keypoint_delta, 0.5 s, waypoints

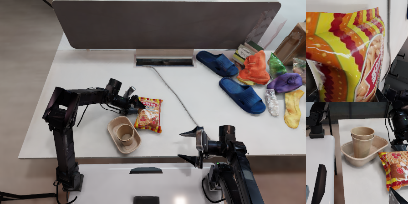R 130 727 245, -97 19 16, 16 1 99, 83. L -45 827 465, 83 55 -3, 55 -83 2, 53. Camera 869, 2 85 53, 100 -2 0

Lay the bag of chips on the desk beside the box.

R500500500499500495501501504 L510429517497504500502496500
